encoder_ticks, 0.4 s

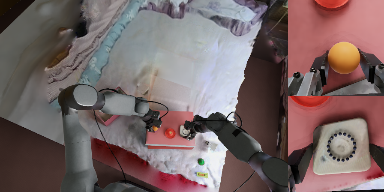R joints 41 58 -105 82 58 -16 -43, 500 -107 156, -2 31 -95, 100 4 -1, 81. L joints -49 -62 116 -97 -71 15 28, 445 85 157, 0 -31 -95, -100 0 0, 41. Camera 120 29 1289, 41 17 -90, 38 -93 0
2514,2703,848,2985,2707,1864,1560,81,1489,1345,3369,948,1242,2224,2363,41

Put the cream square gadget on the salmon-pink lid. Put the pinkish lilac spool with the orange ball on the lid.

2514,2703,849,2983,2705,1866,1562,64,1488,1346,3368,948,1246,2220,2361,30
